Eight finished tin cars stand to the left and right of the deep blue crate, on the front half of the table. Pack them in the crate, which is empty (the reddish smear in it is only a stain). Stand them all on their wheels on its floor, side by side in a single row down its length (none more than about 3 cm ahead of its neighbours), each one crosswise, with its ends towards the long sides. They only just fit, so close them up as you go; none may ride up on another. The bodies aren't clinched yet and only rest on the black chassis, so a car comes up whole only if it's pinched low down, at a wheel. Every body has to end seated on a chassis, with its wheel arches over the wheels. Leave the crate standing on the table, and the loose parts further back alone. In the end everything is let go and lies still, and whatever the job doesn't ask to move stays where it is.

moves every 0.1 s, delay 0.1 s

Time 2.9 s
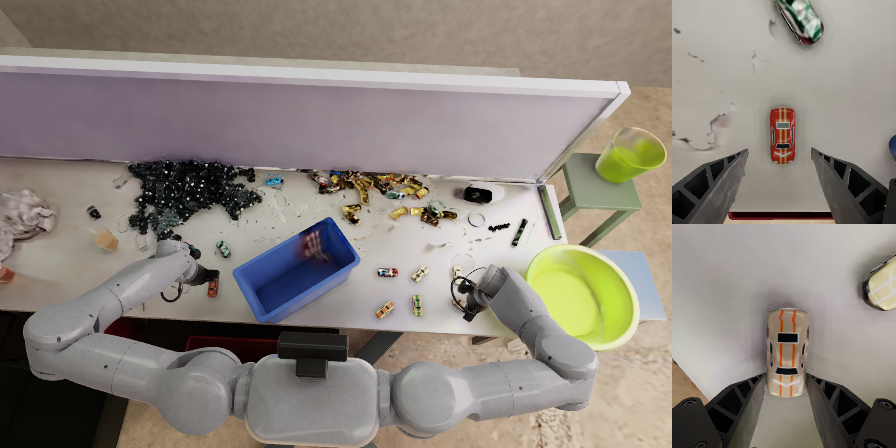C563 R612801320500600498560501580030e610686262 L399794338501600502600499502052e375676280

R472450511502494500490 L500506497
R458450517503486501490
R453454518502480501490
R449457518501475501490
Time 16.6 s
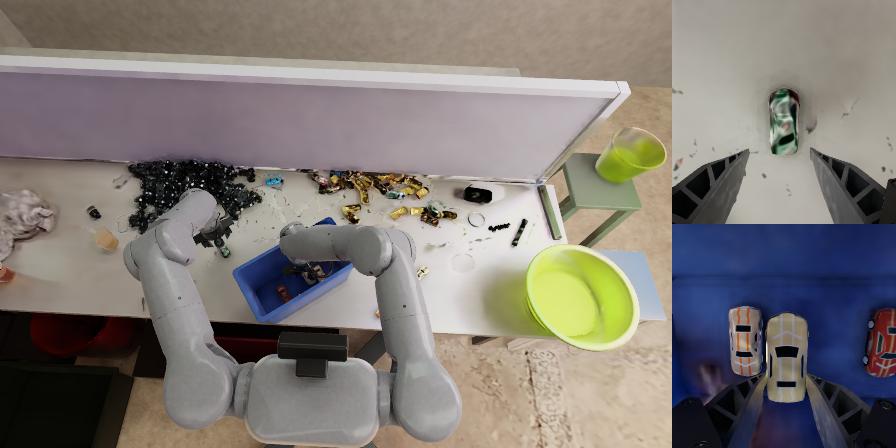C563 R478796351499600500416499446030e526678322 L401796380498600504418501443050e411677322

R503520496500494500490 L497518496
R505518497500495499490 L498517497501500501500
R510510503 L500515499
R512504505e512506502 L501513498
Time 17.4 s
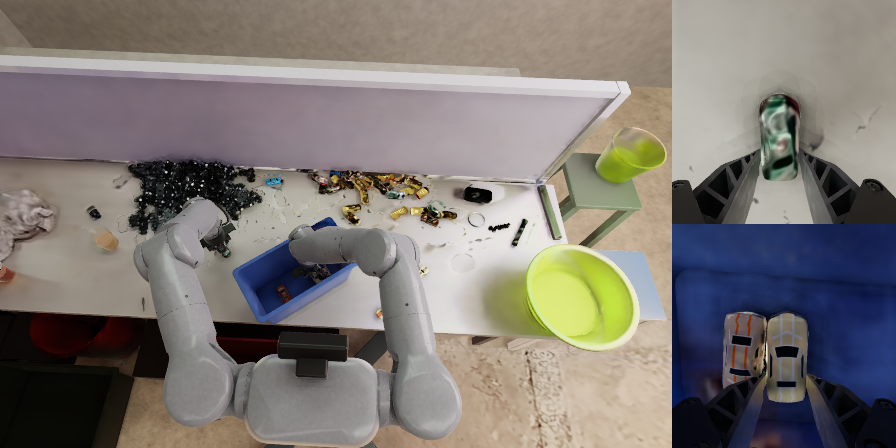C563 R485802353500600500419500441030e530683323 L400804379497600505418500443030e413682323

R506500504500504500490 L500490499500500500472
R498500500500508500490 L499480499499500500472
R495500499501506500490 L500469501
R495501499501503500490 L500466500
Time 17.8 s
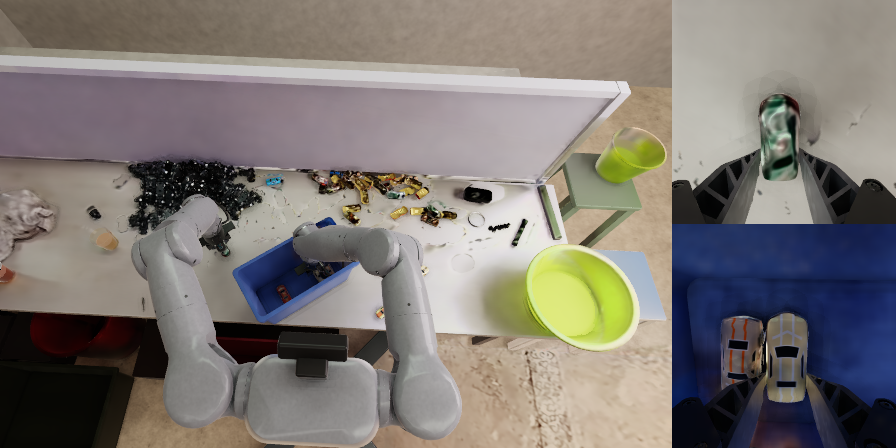C563 R486802354500600500415500447030e532684323 L401799378497600504418500443030e413678323

R497501498500501501514 L502465499
R498501498500500501509 L504465499
R499501500500500500507 L506466497
L508466496
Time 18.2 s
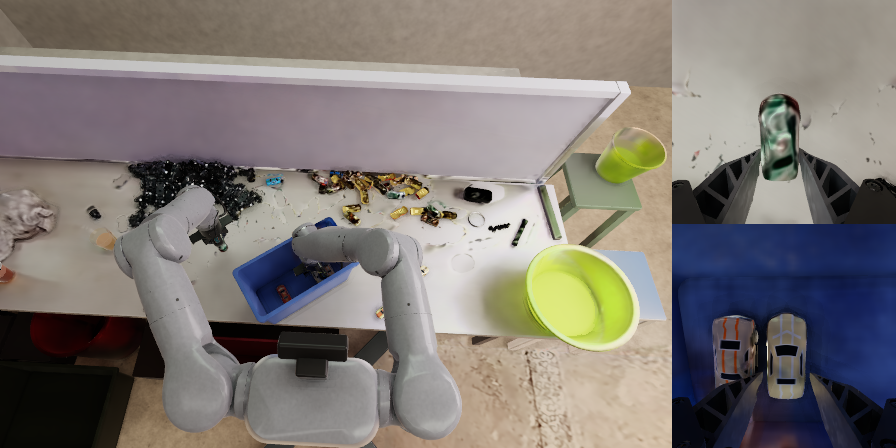C563 R486803354500600500414500448039e532683323 L403784377497600504417500443030e411665319

R499489499 L509467494
R500478499 L511467494
R500457502 L513469493
R501443503 L514470493501501500490
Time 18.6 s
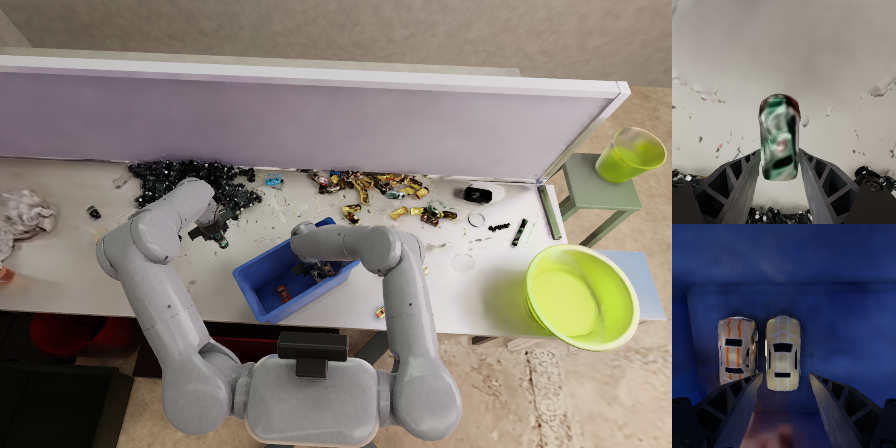C563 R485795353500600499414500448039e533677323 L407772375497600504418500443030e411653315

R500433505501500500512 L516471491
R501431505501500500512 L518472490
R505431504502502500508 L520475489
R510432502502504500500 L521476489
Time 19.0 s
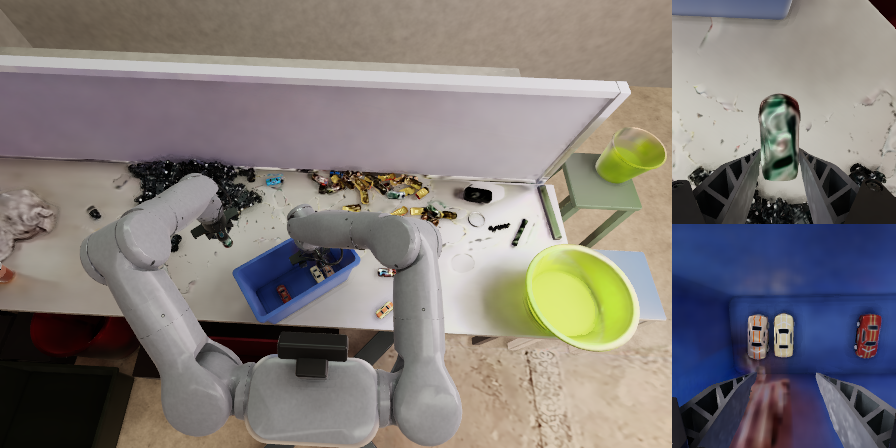C563 R485772353500600498414499449049e538661320 L414762371497600505417500444030e412645311

R526440497502506500500 L526476486
R539447494502507500500 L532475483
R553464489501508500500 L545476476
R560478486501508500500 L554476471500502500490
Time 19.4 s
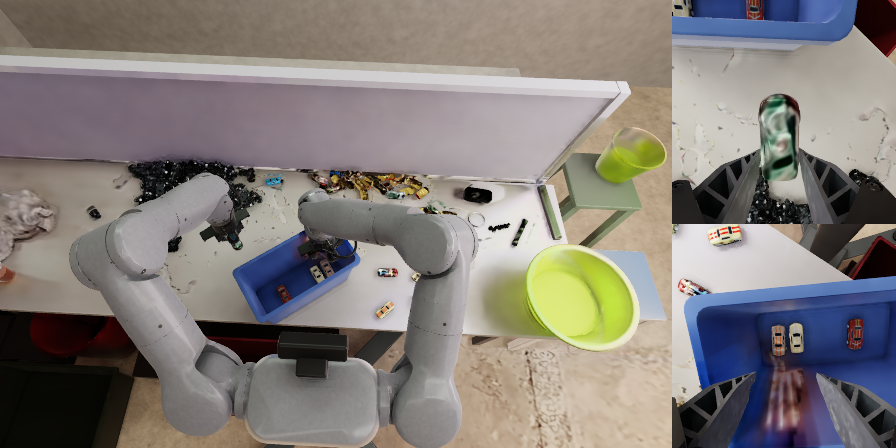C563 R499749349500600500410500457050e551644311 L428752363497600505418501443030e416635305

R564492484500510500500 L560482468
R564499483500511501500e559500473 L560487468e516485490
R563510483501511501500e559510475 L560498466e517492498
R560519482500511502500 L561504466500502500490
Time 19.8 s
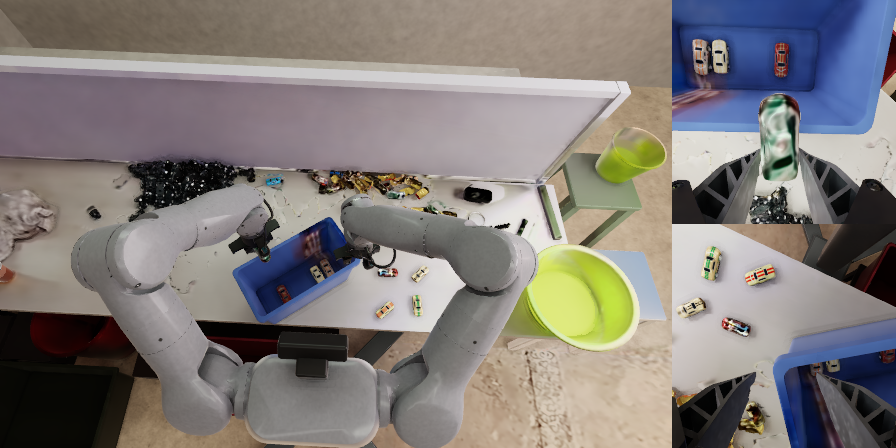C563 R525749343501600501405501469050e571641301 L452747351497600505417501444030e424630303

R555530482499511501500 L544530473
R550538484499511501500 L528553482
R544546483499510501500 L510569487498501501490
R541551483499510501500 L502572493e512547540
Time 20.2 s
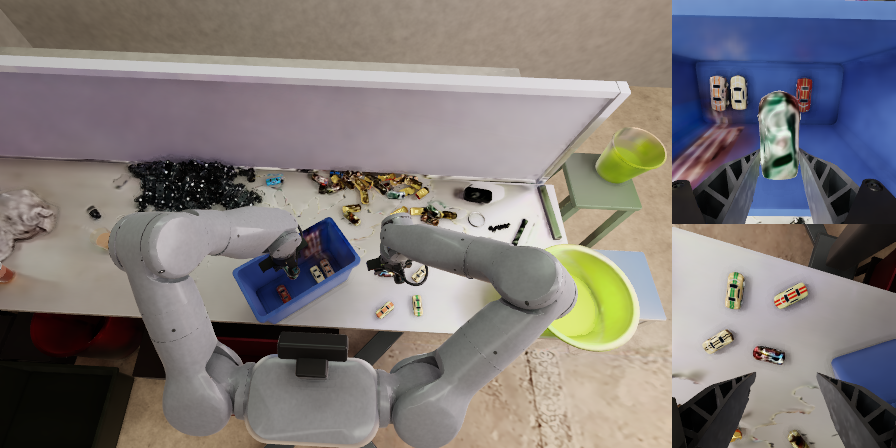C563 R546763338501600502402501483050e587650295 L466764344498600506416502446030e432637311

R539553483498510501500 L497571496e508553537
R540553484498509501500 L498571495
R541551485499508500500e520534491 L498555496
R540550484499508500500e517533492 L496540496
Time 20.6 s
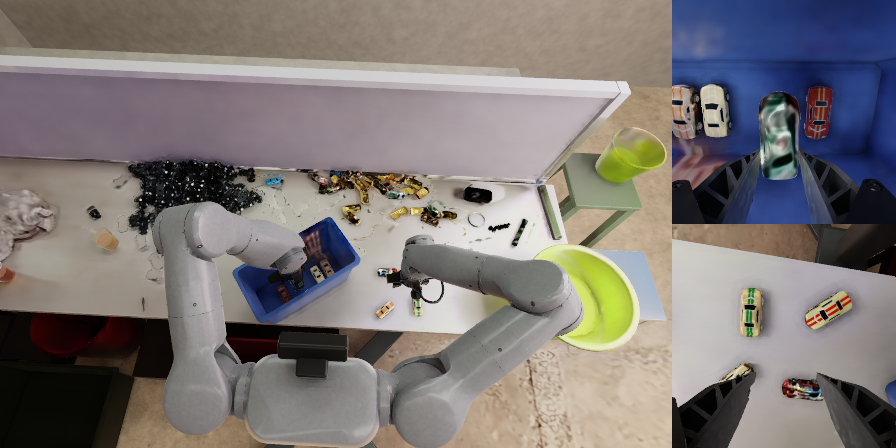C563 R562783333500600501400501493050e595661292 L466790343497600505416500446030e437653323

R530540486498506501500 L498520500
R523529489498504500500 L497508499
R512514496 L498501501
R505505497 L498501501
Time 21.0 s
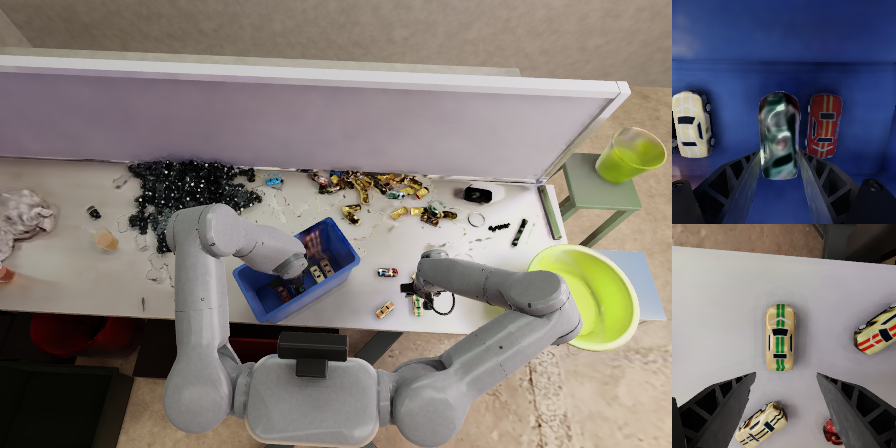C563 R571795329500600500400500499050e599669291 L466795343497600505416500446030e438659325

L498501501
L498500501
hold
hold
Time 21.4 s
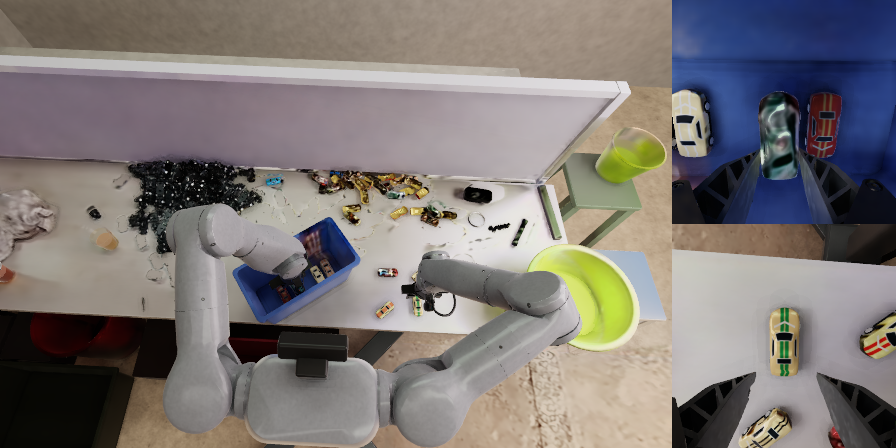C563 R571795329500600500400500499050e599670291 L466795343497600505416500446030e439660326

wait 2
R501508500 L500509500500504500490
R501515500 L501518500500507499490
R501517499 L498520497499507500490
R500517499 L495518495499505500490
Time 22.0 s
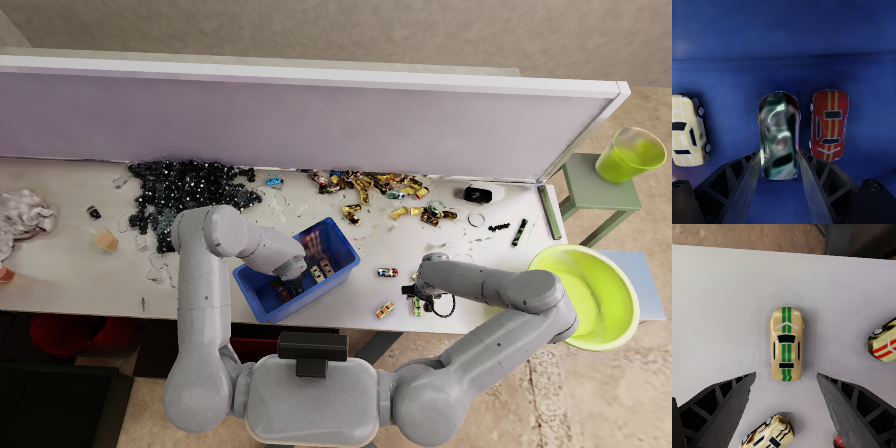C563 R571799329500600500400500500050e598671292 L466799343498600506413501452030e439662326

R500515499 L492511493
R500513499 L487504490
R500508500500499500460 L486500491e499495499
R499504500500499500460 L485500492e500494499
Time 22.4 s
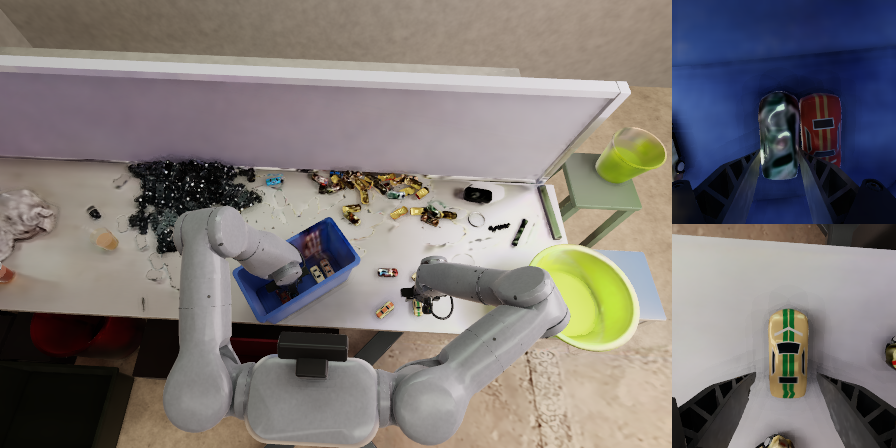C563 R572804329500600500400500499038e597674295 L462802340499600505411501454030e439664327

R499501501500500500463 L486500491
R499501501500500500472 L487500491
R499489500500500500472 L494500498499496500490
R499478500500500500472 L500501504500492500490
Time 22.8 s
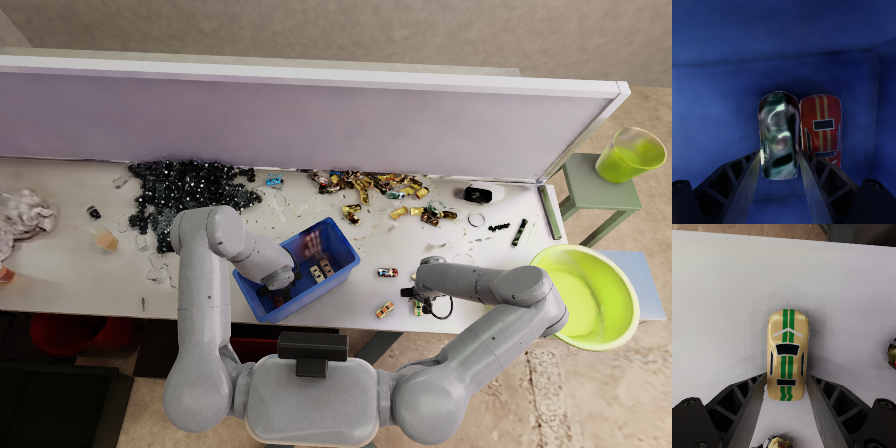C563 R572803329500600500400500499030e597673294 L457802338498600505412500453030e439663326

R492465503 L504501505500494500490
R486459505 L503501502499497500490
R476459508501497501490 L502501501500498500514
R471463509501496500490 L501501500500499499509
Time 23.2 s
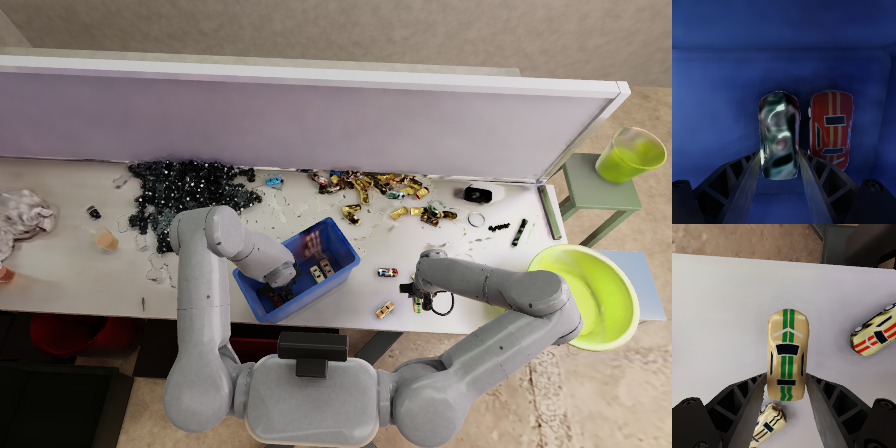C563 R568791329500600499400500499030e598667291 L458803339497600505415500448030e438664327

R467464509501495500490 L501501498499500499507e506499500
R467464509501494500490e492484503 L501501498e508498500
R468464509501494500490e491484504 L500489500
R468465508501494500490 L500478501
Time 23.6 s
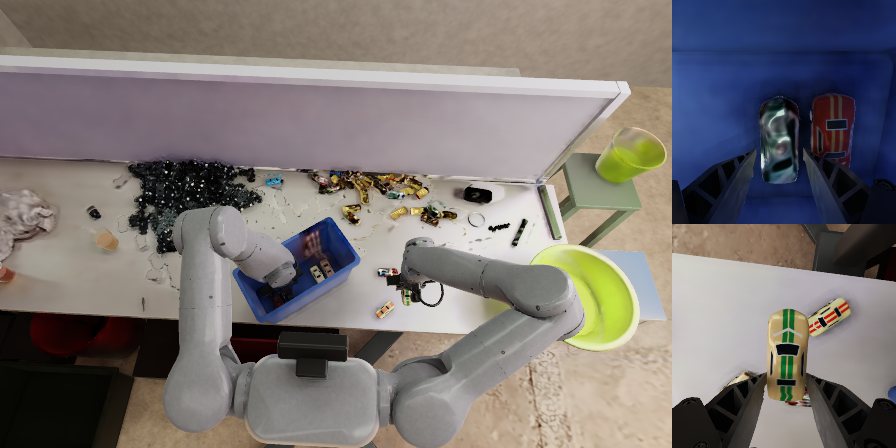C563 R556777332500600500400500494030e596660292 L458802339498600504415500447039e439662326

R468465508501494500490 L501459501
R468464509501493500490 L501446500
R468465509501493500490 L502437502501500499540
R468466509501493500490 L502435502501500499540
